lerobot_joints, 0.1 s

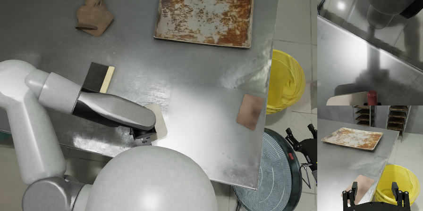R joints -19 23 60 -115 16 36 71, 361 -434 205, 88 38 -28, 40 -92 1, 69. L joints -105 31 117 -126 -11 31 -64, 245 84 56, 0 0 -100, -51 86 1, 19. Camera 119 -2 1009, 26 6 -96, 23 -97 0
{"right_j1.pos": -19.1, "right_j2.pos": 23.4, "right_j3.pos": 60.5, "right_j4.pos": -114.7, "right_j5.pos": 15.9, "right_j6.pos": 35.8, "right_j7.pos": 70.6, "right_grip.pos": 100, "left_j1.pos": -105.2, "left_j2.pos": 30.6, "left_j3.pos": 117.5, "left_j4.pos": -126.5, "left_j5.pos": -10.9, "left_j6.pos": 30.7, "left_j7.pos": -64.2, "left_grip.pos": 27}

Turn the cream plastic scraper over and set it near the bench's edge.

{"right_j1.pos": -19.1, "right_j2.pos": 23.4, "right_j3.pos": 60.5, "right_j4.pos": -114.7, "right_j5.pos": 15.9, "right_j6.pos": 35.8, "right_j7.pos": 70.6, "right_grip.pos": 100, "left_j1.pos": -102.6, "left_j2.pos": 24.6, "left_j3.pos": 113.8, "left_j4.pos": -124.4, "left_j5.pos": -19.6, "left_j6.pos": 45.8, "left_j7.pos": -60.5, "left_grip.pos": 0}
